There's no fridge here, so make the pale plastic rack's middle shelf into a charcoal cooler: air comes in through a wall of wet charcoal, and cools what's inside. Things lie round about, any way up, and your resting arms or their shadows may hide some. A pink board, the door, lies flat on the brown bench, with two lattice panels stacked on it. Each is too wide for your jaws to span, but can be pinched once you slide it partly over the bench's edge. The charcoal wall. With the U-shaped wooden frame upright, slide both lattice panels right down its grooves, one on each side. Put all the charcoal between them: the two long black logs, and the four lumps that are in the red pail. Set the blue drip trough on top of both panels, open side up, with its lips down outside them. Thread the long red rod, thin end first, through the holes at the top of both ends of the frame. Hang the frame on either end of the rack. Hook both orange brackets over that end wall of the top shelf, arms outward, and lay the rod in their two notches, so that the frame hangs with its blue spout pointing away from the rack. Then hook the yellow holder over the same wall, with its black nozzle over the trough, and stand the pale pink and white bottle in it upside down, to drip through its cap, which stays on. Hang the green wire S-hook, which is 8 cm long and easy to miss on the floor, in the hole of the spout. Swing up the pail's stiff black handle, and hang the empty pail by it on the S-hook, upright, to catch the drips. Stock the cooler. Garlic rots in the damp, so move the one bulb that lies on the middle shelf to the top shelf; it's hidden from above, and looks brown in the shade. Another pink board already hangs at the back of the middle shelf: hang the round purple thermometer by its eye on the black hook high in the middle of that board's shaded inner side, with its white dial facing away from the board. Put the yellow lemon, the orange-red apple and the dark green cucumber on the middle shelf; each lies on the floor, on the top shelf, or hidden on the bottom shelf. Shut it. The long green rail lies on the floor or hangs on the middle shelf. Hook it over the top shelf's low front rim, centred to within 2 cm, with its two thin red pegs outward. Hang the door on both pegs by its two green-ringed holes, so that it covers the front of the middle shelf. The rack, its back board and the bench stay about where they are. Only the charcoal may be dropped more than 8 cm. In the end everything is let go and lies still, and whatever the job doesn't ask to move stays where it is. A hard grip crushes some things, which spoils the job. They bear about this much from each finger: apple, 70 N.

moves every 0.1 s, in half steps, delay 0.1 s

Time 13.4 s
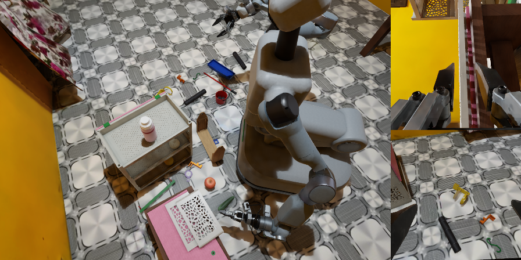C560 R528712533419556484479497598102e668684502 L529797295403501526501600500024e624716309

L469496509499500502500
L469496509
L477496506
L475498505
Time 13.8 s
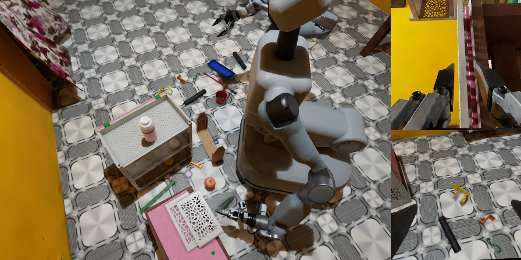C560 R528712533419556484479497598102e668684502 L524797297403501526501600499024e624716309

L470498505
L467496508
L471496508
L471496508
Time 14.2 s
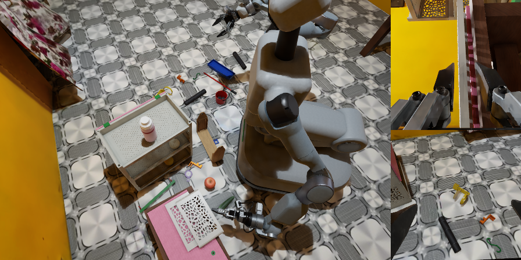C560 R528712533419556484479497598102e668684502 L519797298403501526501600499024e623717310

L470498507
L478496504
L488496501
L495498497e499508506
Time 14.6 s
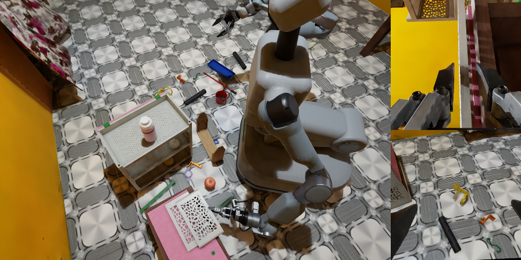C560 R528712533419556484479497598102e668684502 L516797299403501526501600499024e622718310

L496500498499500502476e499508506
L496500498501498503476
L498500499500498500485
L500500500500500500491
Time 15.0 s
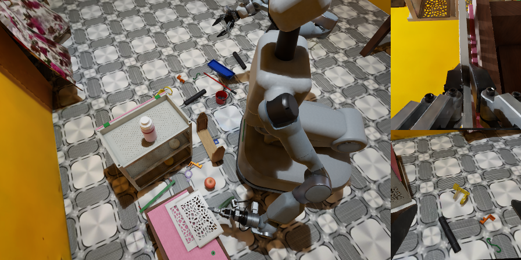C560 R528712533419556484479497598102e668684502 L515797299403500525500600499009e622719311

L500500500500500500491
L500500500500500500491
L498482499
L498464499
L500438500
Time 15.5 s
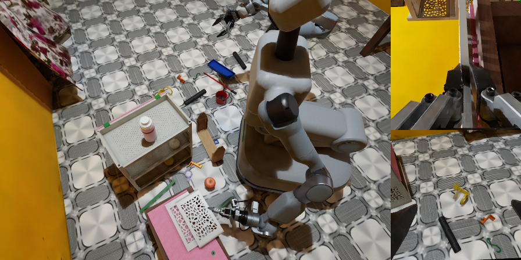C560 R528712533419556484479497598102e668684502 L515794299403501525501600499009e625716310

L499422502
L499446502
L498478504
hold
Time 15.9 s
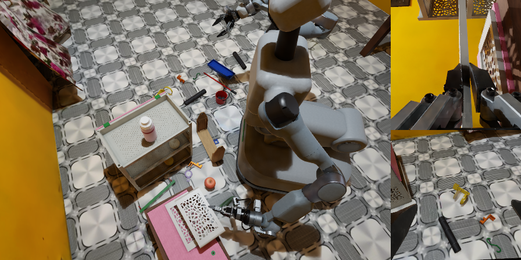C560 R528712533419556484479497598102e668684502 L515785299403500526500600499009e630710309

hold
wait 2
L487492507503500504491e496504500
L452470527507500513491e486514497
L405436559515500523491e471528496
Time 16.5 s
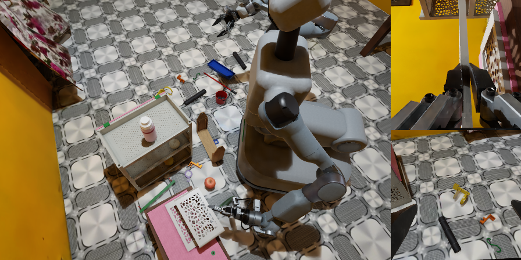C560 R528712533419556484479497598102e668684502 L512782300403497524497600501009e628712309

L363394587523502534491e454540492
L343356610533502541491e441550492
L339322627542504546491e428554492
L349292638549506545491e417556491
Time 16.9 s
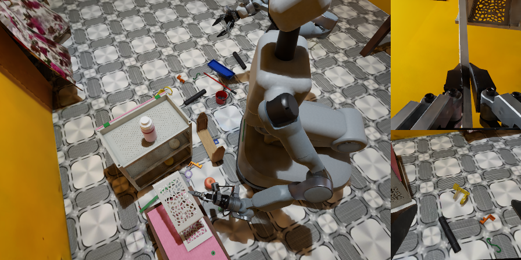C560 R528712533419556484479497598102e668684502 L478751321409462517467591527009e615721308

L368272639555510542491e408552491
L398260639560516537491e401548492
L427260634562522532491e397542495
L454268629562528525491e394534496
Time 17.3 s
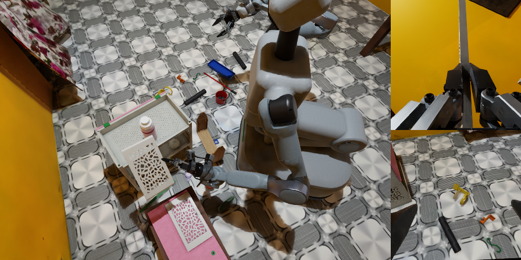C560 R528712533419556484479497598102e668684502 L459711343420440503454565560009e599729307

L479284624558534518491e397524495
L503306618550540512491e402516495
L521332609542542506491e412508496
L531358597534538504491e423504497
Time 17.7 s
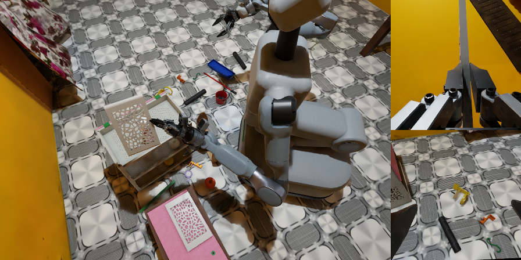C560 R528712533419556484479497598102e668684502 L456674365424435499470534589009e581733306

L539384583525534504491e434500498
L533418562517528502491e452498498
L523450539510518503491e471498499
L511478519504508502491e485498499
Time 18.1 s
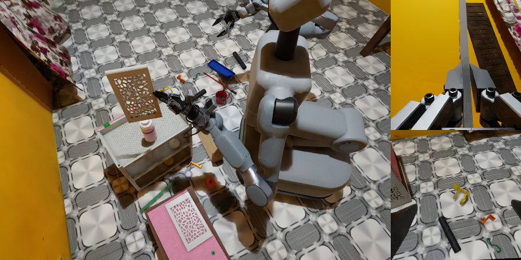C560 R528712533419556484479497598102e668684502 L462657378425434504488519597009e571733305

L504494506
hold
hold
hold
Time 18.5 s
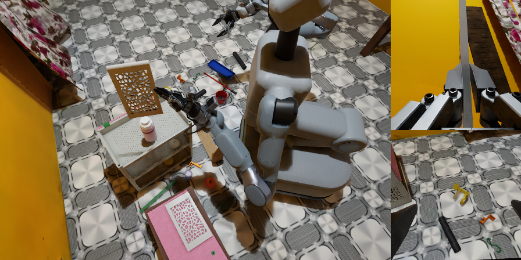C560 R528712533419556484479497598102e668684502 L462657378425434504489520597009e570733305

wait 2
L497506510499502497491e500500500
L493522530497510489491e503500499
L491542561494522481491e508498497
L496564588493534474491e512496495
L506582611492544467491e515494492
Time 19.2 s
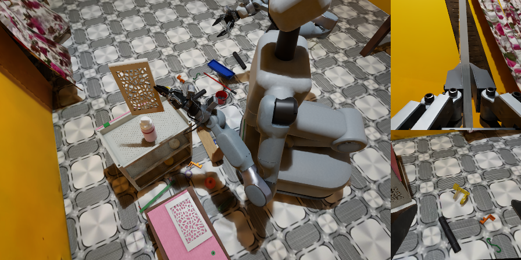C560 R528712533419556484479497598102e668684502 L461665390419445519506524597009e571733304

L528592629492552462491e518494491
L556596641493558461491e518492491
L586594645494562459491e518492491
L612582640499566459491e518492491
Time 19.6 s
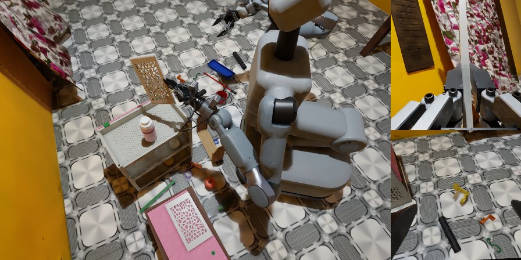C560 R528712533419556484479497598102e668684502 L471686420422472556552520583009e574731303

L637564628501566462491e518492491
L650546610504564466491e518492491
L652526589507560468491e517492493
L644510565509552473491e515492492
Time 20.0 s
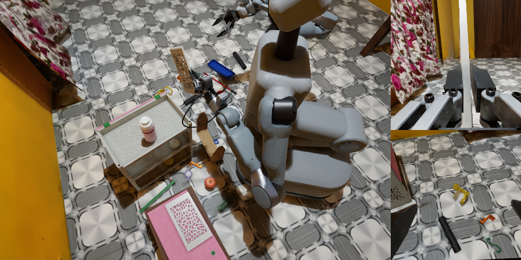C560 R528712533419556484479497598102e668684502 L502696444452487587587499549009e578730301

L624498543509544478491e513492493
L594492528508532484491e509496496
L554492514505518491491e505498498
L524496506503508495491e503498499
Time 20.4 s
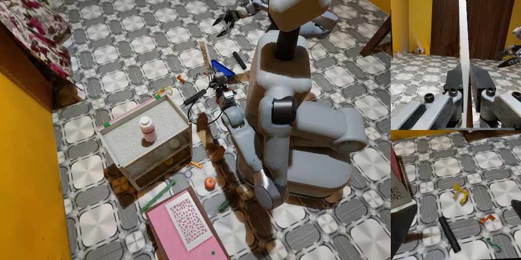C560 R528712533419556484479497598102e668684502 L521695451472486595596486526009e580729300

L506500501
hold
hold
hold
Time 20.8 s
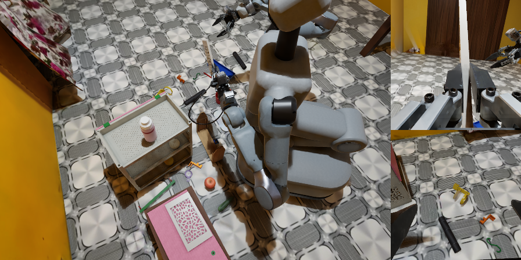C560 R528712533419556484479497598102e668684502 L522695451473486595596485525009e579727298

L502536501488500496491e497490489
L507632495462498487491e482466464
L519738467428496479491e466436435
L535806414404496478491e456412424
L541800357398498484491e454402427
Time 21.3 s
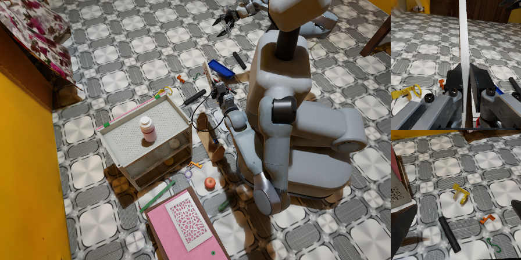C560 R528712533419556484479497598102e668684502 L526739442471534589593487535009e574717290

L538740333411500490491e461410444
L523642375443500498491e475440465
L509554446478500500491e490476488
L502512487
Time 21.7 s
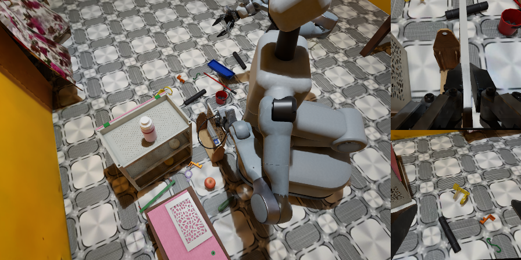C560 R528712533419556484479497598102e668684502 L531772418473570566593500538009e569704281

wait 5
L498506499
L497508501
L497512501
L499510502
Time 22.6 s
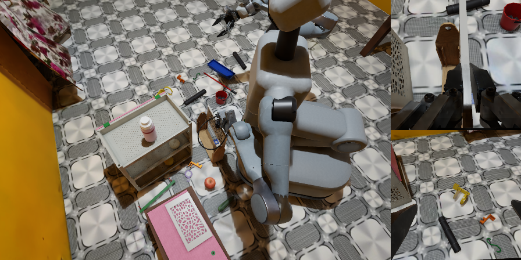C560 R528712533419556484479497598102e668684502 L531773417473570566593500538009e568704281

L499508502e482498500
L501508503e478496500
L499508502
L498508504
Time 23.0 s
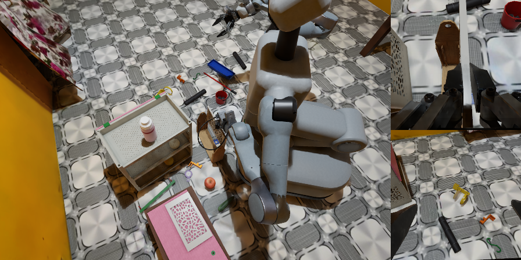C560 R528712533419556484479497598102e668684502 L531775418473571566593500538009e566704281

L496508503
L499510502
L501510503
L501510503e484498501
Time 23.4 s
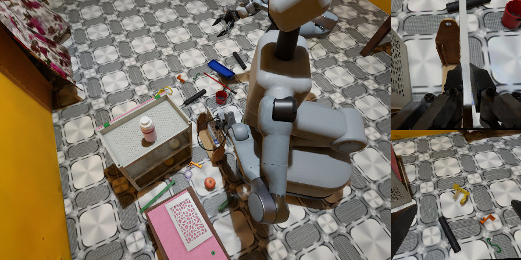C560 R528712533419556484479497598102e668684502 L530776418473570566592500538009e565704281

L502510501e481498502
L500510500
L500510500
L500510500
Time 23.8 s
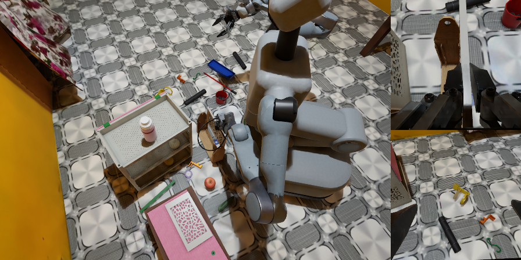C560 R528712533419556484479497598102e668684502 L531778418473570566593500538009e564704281

L499510502
L499512502
L499512502e486500502
L497510501e484498501
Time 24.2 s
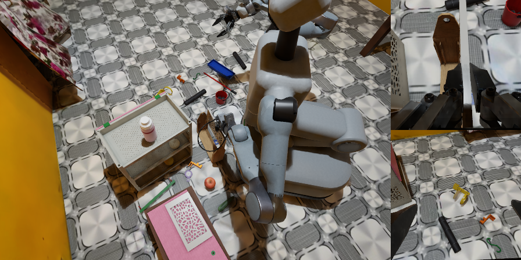C560 R528712533419556484479497598102e668684502 L531780418473570566592500538009e563704281

L498504499
hold
hold
hold
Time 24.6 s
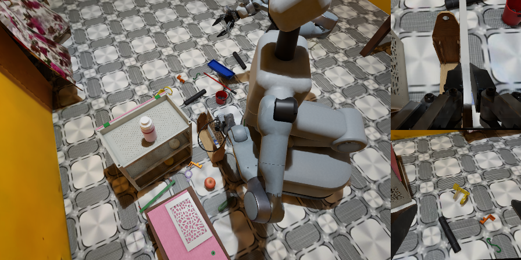C560 R528712533419556484479497598102e668684502 L531781418473570566593500538009e562704282

L497504501
L497508501
L497510501
L499510502
L499510502
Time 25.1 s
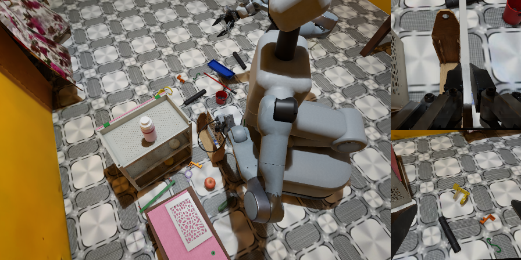C560 R528712533419556484479497598102e668684502 L531782418473570566593500538009e562705282

L499510502
L499510502e487500503
L499510502e486500502
L500510500
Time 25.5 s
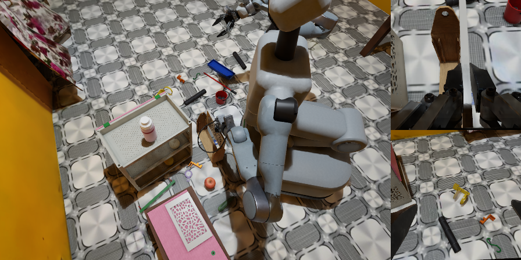C560 R528712533419556484479497598102e668684502 L530784418473570566593500538009e561705282

L500510500
L499510502
L499510502
L499508502
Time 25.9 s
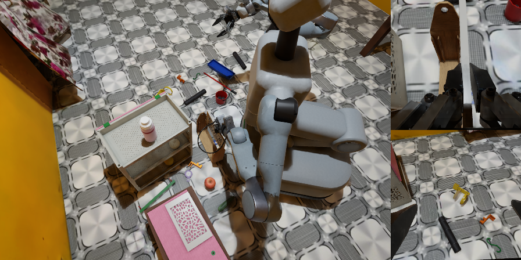C560 R528712533419556484479497598102e668684502 L530786418473571566593500538009e560705282

L499508502
L501510503
L501510503
L501510503
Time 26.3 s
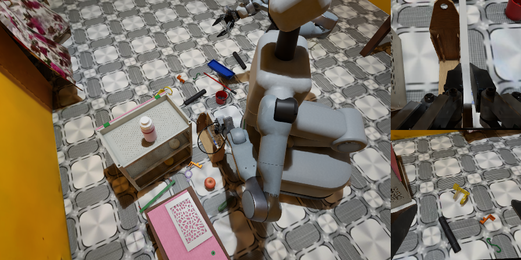C560 R528712533419556484479497598102e668684502 L530788417473571565593500538009e560706283

L501510503e489502503
L501510503e489502503
L499510502
L499510502
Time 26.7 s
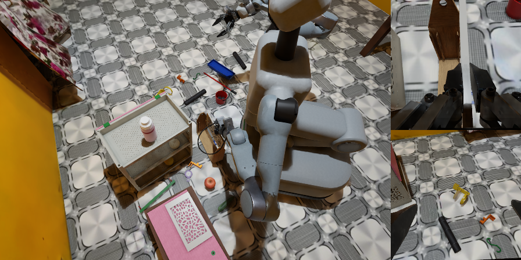C560 R528712533419556484479497598102e668684502 L530790417473571566592500538009e559707283

L501510503
L501508503
L501508503
L501508503
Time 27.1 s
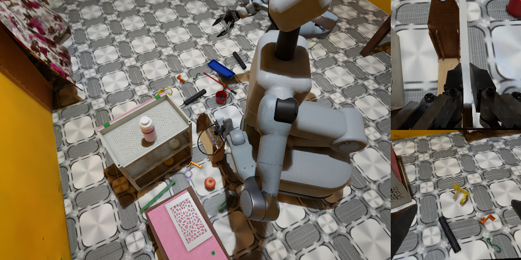C560 R528712533419556484479497598102e668684502 L530792417473571565592500538009e559707284

L501510503
L501510503
L501510503
L501510503
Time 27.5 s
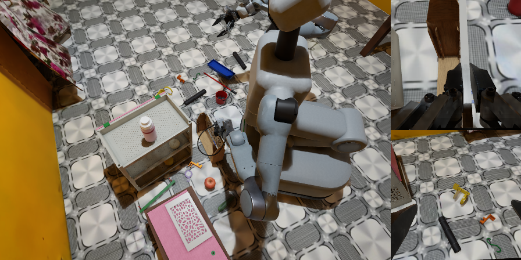C560 R528712533419556484479497598102e668684502 L530794417473571565592500538009e559708284

L501510503
L503510504
L503508504
L501508503
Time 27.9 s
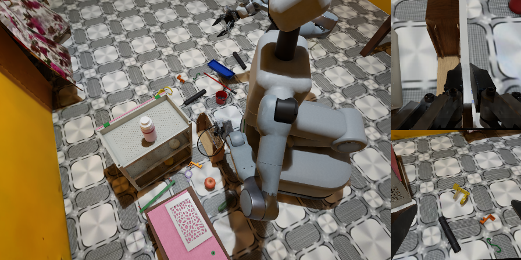C560 R528712533419556484479497598102e668684502 L530795417473571565592501538009e560709284

L501510503
L503510504
L503510504
L503510504
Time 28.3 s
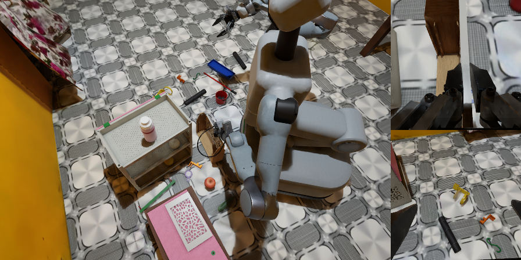C560 R528712533419556484479497598102e668684502 L530797417473571565592501538009e560709285

L503508504
L503508504e491502504
L503508504e491504504
L501510503
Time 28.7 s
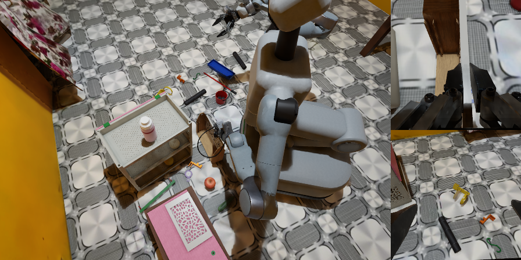C560 R528712533419556484479497598102e668684502 L530799417473571565592501538009e559710285

L501510503
L503510504
L502508505
L502508505
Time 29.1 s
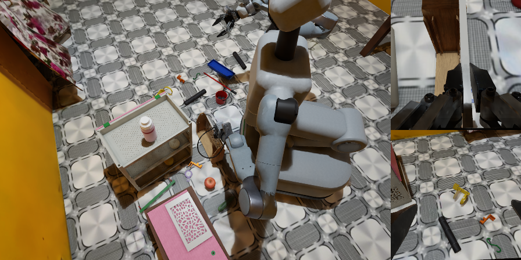C560 R528712533419556484479497598102e668684502 L530801417473571565592500538009e559711286

L501510503
L501510503
L503508504
L502508505
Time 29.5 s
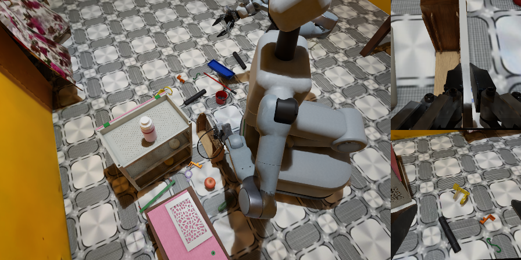C560 R528712533419556484479497598102e668684502 L530803417473571565592500538009e559711286

L502510505
L503508504
L503508504
L502508505
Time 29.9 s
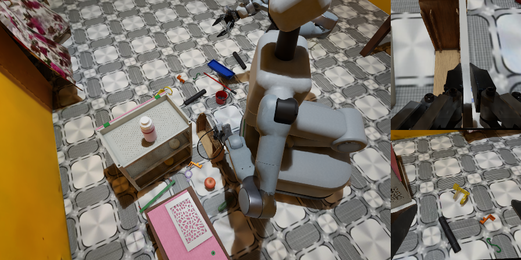C560 R528712533419556484479497598102e668684502 L530805417473571565592501538009e559712287

L502508505
L503508504
L503508504
L503510504
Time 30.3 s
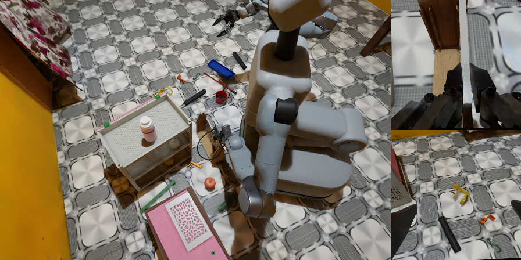C560 R528712533419556484479497598102e668684502 L530807417473571565592501538009e559713287

L502510505
L502510505
L502508505
L501508503
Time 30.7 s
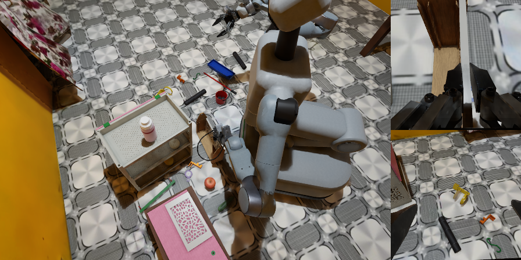C560 R528712533419556484479497598102e668684502 L530809417473571565592500538009e559714288

L501508503
L502508505
L502508505
L502504505
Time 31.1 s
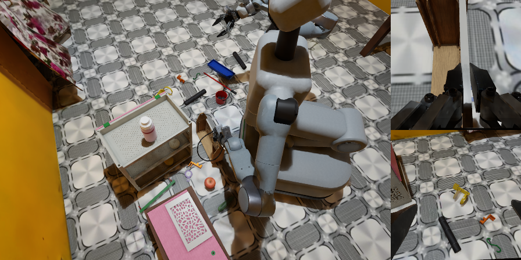C560 R528712533419556484479497598102e668684502 L530811417473571565592500538009e559715289

L502500505
L502500505
L503500504
hold
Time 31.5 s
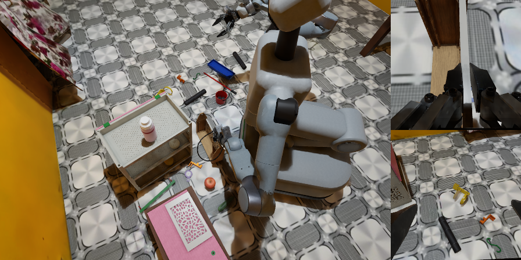C560 R528712533419556484479497598102e668684502 L530811418473571565592500538009e559715289

hold
L501498503501502503514
L501500503501502503512
L502500501500500500510
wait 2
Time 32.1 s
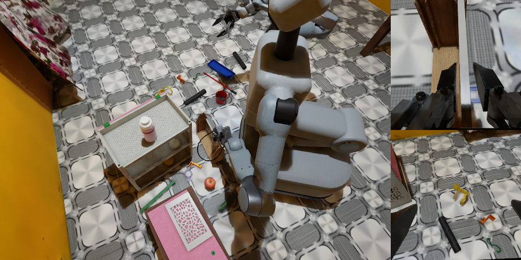C560 R528712533419556484479497598102e668684502 L530811418472570566593501537019e559714288

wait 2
L508482484
L515462467
L516444463
L515434472
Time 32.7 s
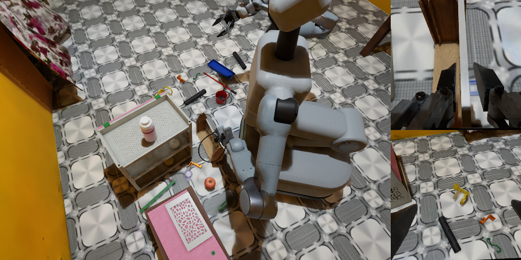C560 R528712533419556484479497598102e668684502 L532805412473571565593501538019e559708284

L507414486
L504398497
L499386506502500501480
L499384506502500501480
